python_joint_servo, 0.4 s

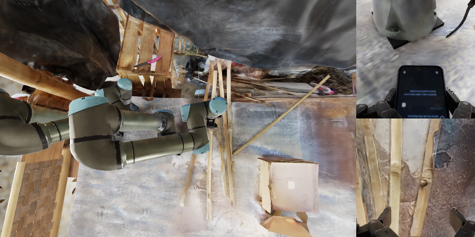R joints 13 -118 143 -115 -90 -76, 191 -427 113, 1 1 -100, 0 100 1, 88. L joints 41 -94 142 -108 -100 -13, 180 135 9, -48 28 -83, 53 85 -2, 76. Camera 36 -287 984, 15 4 -99, 6 -100 -3
right.servo_j([0.230, -2.065, 2.488, -2.005, -1.566, -1.322])
right.gripper.move(0.088)
left.servo_j([0.723, -1.633, 2.487, -1.876, -1.753, -0.222])
left.gripper.move(0.076)

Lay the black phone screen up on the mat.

right.servo_j([0.212, -2.067, 2.498, -2.016, -1.569, -1.324])
left.servo_j([0.722, -1.613, 2.498, -1.906, -1.753, -0.221])
left.gripper.move(0.037)
